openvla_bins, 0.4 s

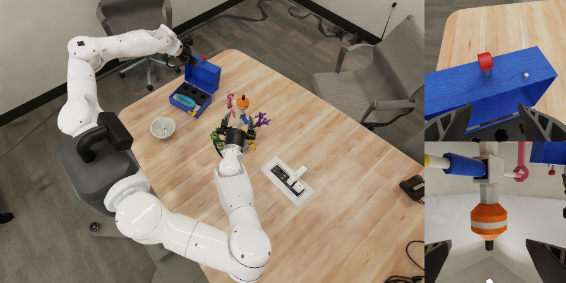R 112 -106 1007, 21 -84 50, -98 -18 11, 76. L -90 -403 1289, 49 11 87, 62 66 -43, 45. Camera 1146, 0 -51 -86

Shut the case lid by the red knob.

128 128 128 128 128 128 236 142 105 117 127 93 82 138
